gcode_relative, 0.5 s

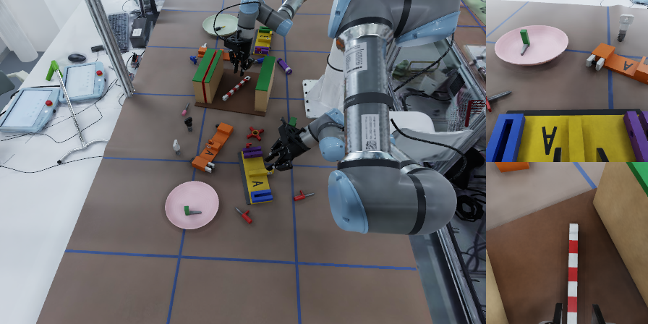R 448 -80 95, 16 23 -96, 82 -57 0, 34. L 307 441 73, 69 13 -71, 19 -98 0, 40. Camera 377 1112 1026, 3 -58 -82, -100 -4 0

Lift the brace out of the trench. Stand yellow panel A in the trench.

T1 G91 G1 X0.1 Y0.1 Z-2.9 A0.0 B0.0 C0.0 S34.1
T2 G91 G1 X0.0 Y0.0 Z0.0 A0.0 B0.0 C0.0 S39.8
